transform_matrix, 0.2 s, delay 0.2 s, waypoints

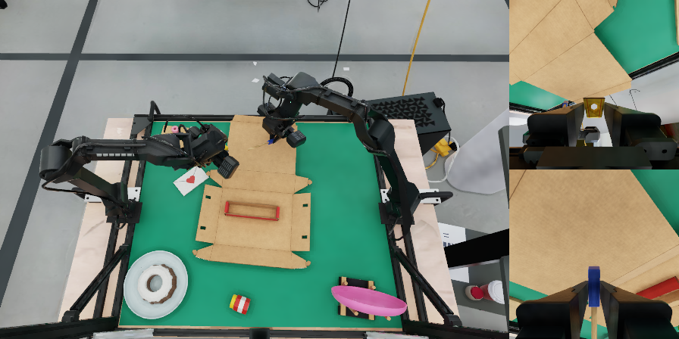R 227 -45 112, -27 32 -91, -77 -64 1, 11. L 152 121 174, 53 -41 -75, 66 75 5, 24. Camera -284 9 1012, 40 1 -91, 1 -100 -1
right matrix: 0.575 -0.771 -0.273 0.227 -0.700 -0.637 0.322 -0.045 -0.422 0.006 -0.907 0.112; gripper: 0.011
left matrix: -0.542 0.655 0.526 0.152 0.514 0.754 -0.410 0.121 -0.665 0.048 -0.745 0.174; gripper: 0.024

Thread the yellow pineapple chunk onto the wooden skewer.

right matrix: 0.581 -0.769 -0.266 0.227 -0.698 -0.640 0.322 -0.045 -0.418 -0.001 -0.909 0.112; gripper: 0.000
left matrix: -0.535 0.710 0.458 0.141 0.563 0.704 -0.433 0.102 -0.630 0.026 -0.776 0.186; gripper: 0.018
